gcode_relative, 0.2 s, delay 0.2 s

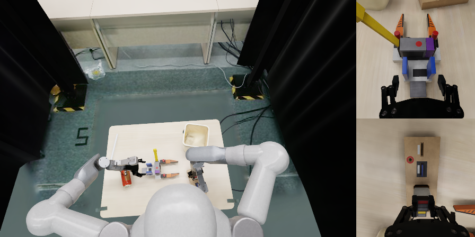R 282 -106 94, -17 -4 -98, -23 97 0, 20. L 352 208 92, 2 -76 -64, -100 -3 0, 68. Camera 48 -8 1299, 46 -1 -89, -6 -100 -2

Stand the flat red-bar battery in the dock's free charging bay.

T1 G91 G1 X-1.2 Y0.4 Z-6.0 A-0.1 B0.4 C-0.1 S0.0
T2 G91 G1 X-0.6 Y0.0 Z-0.6 A0.0 B0.0 C0.0 S69.3
